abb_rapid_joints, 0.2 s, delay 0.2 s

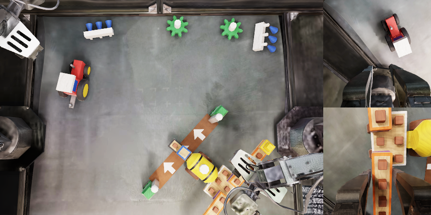R joints 19 -21 47 9 51 -33, -106 -226 103, -18 16 -97, 67 74 0, 31. L joints 55 -18 16 0 91 -2, 214 323 238, 0 -1 -100, -56 -83 1, 27. Camera -6 -8 861, 12 1 -99, 0 -100 -1
T_ROB_R: MoveAbsJ [18.6,-20.8,47.4,8.5,51.3,-32.9], vmax, fine, tool0;
T_ROB_R: g_MoveTo 31.2;
T_ROB_L: MoveAbsJ [54.8,-18.0,16.0,0.0,90.8,-2.4], vmax, fine, tool0;
T_ROB_L: g_MoveTo 26.7;

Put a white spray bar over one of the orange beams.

T_ROB_R: MoveAbsJ [18.6,-20.7,47.0,8.5,51.6,-32.7], vmax, fine, tool0;
T_ROB_R: g_MoveTo 46.7;
T_ROB_L: g_MoveTo 27.5;
